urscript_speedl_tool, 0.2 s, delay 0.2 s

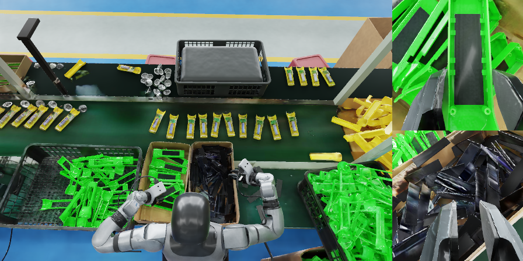R 177 1047 386, -74 55 39, 58 23 78, 21. L -152 1102 300, 49 80 34, 49 7 -87, 39. Camera 1197, 1 86 51, 100 -1 0

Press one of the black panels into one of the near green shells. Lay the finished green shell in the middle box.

speedl(in_tool([-0.161, 0.193, -0.095, -0.97, -0.04, 0.62]), a=5) # right
rq_move(131) # right
speedl(in_tool([0.001, -0.001, -0.001, -0.01, 0.00, -0.02]), a=5) # left
rq_move(255) # left
